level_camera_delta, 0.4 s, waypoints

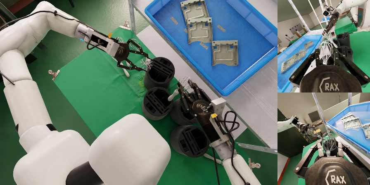R 185 712 187, -39 21 90, 89 31 32, 49. L 36 719 269, 90 21 -39, -44 39 -81, 47. Camera 1109, 0 98 20, 100 0 0

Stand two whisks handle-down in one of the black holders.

R445494567524489483489 L531485521455484501489
